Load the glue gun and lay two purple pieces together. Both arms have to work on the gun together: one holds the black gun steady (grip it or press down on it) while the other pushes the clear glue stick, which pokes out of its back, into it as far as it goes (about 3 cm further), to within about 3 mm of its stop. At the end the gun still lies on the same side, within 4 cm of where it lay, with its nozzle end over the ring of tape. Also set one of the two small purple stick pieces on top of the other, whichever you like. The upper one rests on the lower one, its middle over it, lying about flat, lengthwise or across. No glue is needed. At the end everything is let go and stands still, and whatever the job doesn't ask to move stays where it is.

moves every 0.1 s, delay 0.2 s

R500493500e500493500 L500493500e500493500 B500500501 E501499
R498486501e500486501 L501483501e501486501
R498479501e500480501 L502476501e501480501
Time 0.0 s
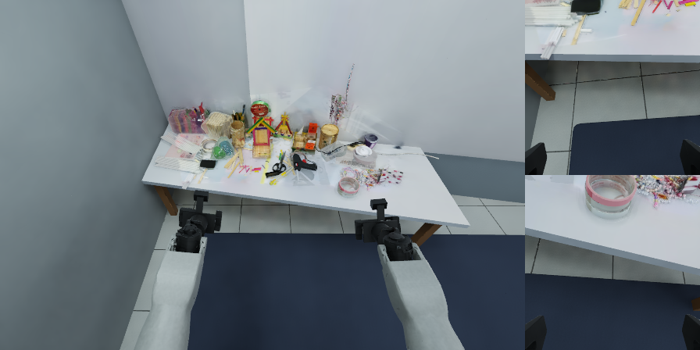C548 R590685359510563577599485499089e577652209 L444679368495558581599516495089e446652215 E500547

R499477501e500477501 L502474501e501477501
R498477501e500477501 L501475501e501477501
R498476501e500477501 L501475501e501477501
R498477501e500477501 L501475501e501477501
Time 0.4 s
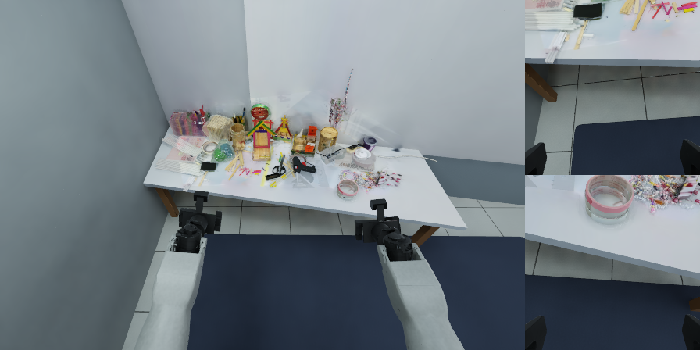C548 R591686359510563577599485499089e577653209 L444679368495558581599516495089e446653215 E500547

R499477501e500477501 L502475501e501477501
R498477501e500477501 L502475501e501477501
R498476501e500477501 L501475501e501477501
R499476501e500477501 L501475501e501477501
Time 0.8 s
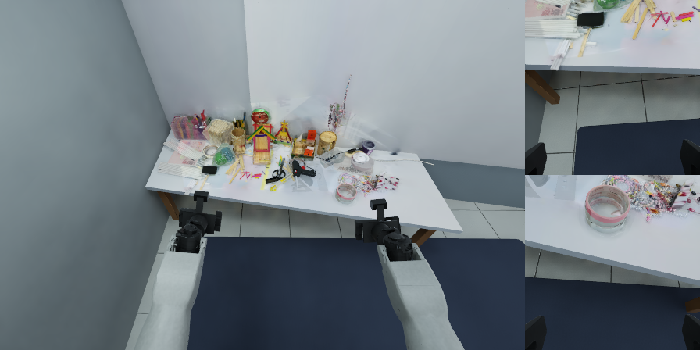C548 R591686359510563577599485499089e577653209 L444679368495558581599516495089e446653215 E500547

R498477501e499477501 L501475501e501477501
R498477501e499477501 L501475501e500477501
R498477501e500477501 L501475501e500477500
R499477500e500477501 L500475501e500477500
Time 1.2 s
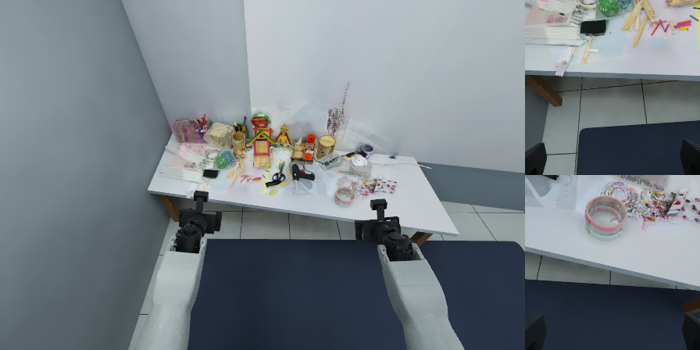C548 R591686359510563577599485499089e577653209 L444679368495558581599516495089e446653215 E500547

R499477501e500477501 L500476500e501477500
R499477501e500477501 L501476500e501477500
R499476501e500477501 L501476500e501477500
R499479501e500480501 L501479500e500480500
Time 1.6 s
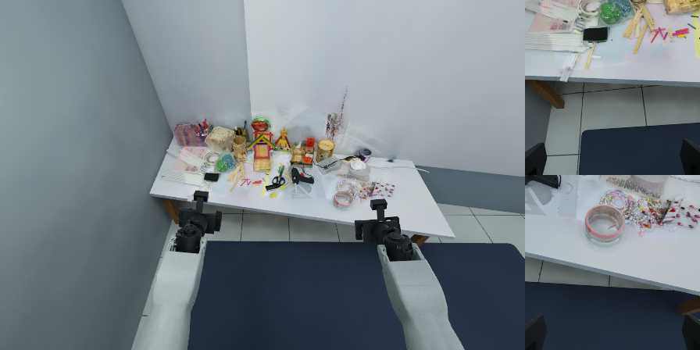C548 R591686359510563577599485499089e577653209 L444679368495558581599516495089e446653215 E500547

R499486501e500486501 L501486500e500487500
R499494501e500492501 L500493501e500492500
R499497501e500495501 L500497501e501495501
R499498501e500497501 Le501497500
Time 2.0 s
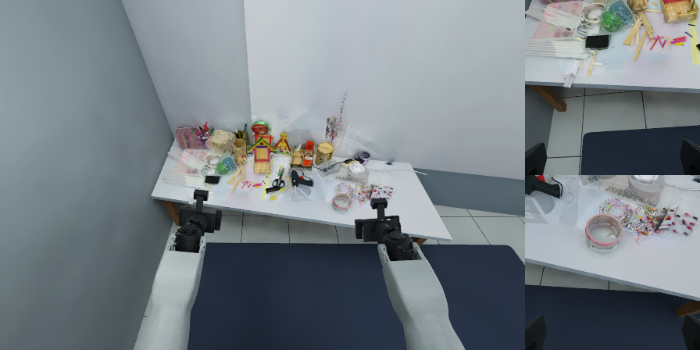C548 R590684359510562577599485499089e577653209 L444678368495558581599516495089e446653215 E500547

R499498501e500498501 Le500498500
R498498501
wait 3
B505498500
B509497500
B514495500
B518494500
B519493500
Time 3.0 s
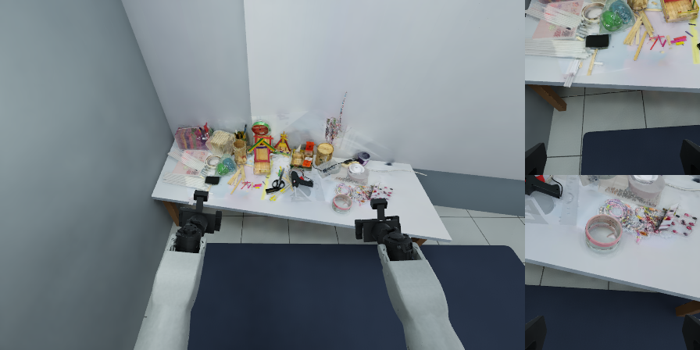C548 R590685359510563577599485499089e577653209 L444679368495558581599516495089e446653215 E500547

B520493500
B520493500
B520493500
B519493500
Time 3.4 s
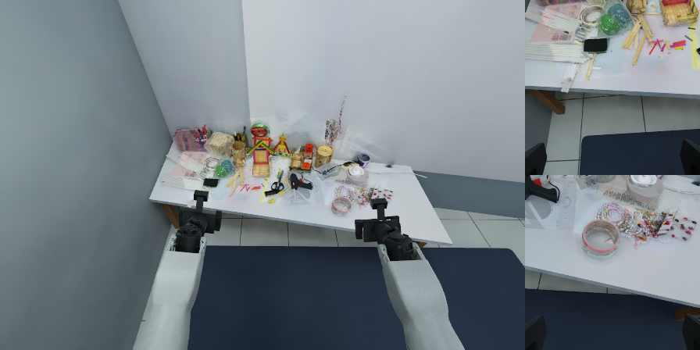C548 R590685359510563577599485499089e577653209 L444679368495558581599516495089e446653215 E500547

B519493500
B519493500
B519493500
B520493500
